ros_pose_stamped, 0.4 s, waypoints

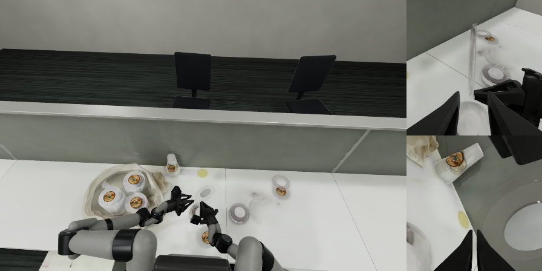R 385 -5 155, 88 47 -11, 32 -41 85, 4. L 374 54 221, 48 -84 -26, -83 -53 16, 29. Camera -101 -22 1197, 69 3 -72, 6 -100 2
right_pose: {position: {x: 0.3853, y: -0.0050, z: 0.1553}, orientation: {x: 0.539, y: 0.512, z: 0.644, w: 0.179}}
right_gripper: {position: 0.0041}
left_pose: {position: {x: 0.3738, y: 0.0538, z: 0.2209}, orientation: {x: 0.718, y: -0.338, z: 0.499, w: 0.348}}
left_gripper: {position: 0.0293}

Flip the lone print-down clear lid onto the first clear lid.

right_pose: {position: {x: 0.3851, y: -0.0052, z: 0.1534}, orientation: {x: 0.540, y: 0.514, z: 0.642, w: 0.178}}
right_gripper: {position: 0.0000}
left_pose: {position: {x: 0.3846, y: 0.0425, z: 0.2174}, orientation: {x: 0.720, y: -0.333, z: 0.500, w: 0.346}}
left_gripper: {position: 0.0294}
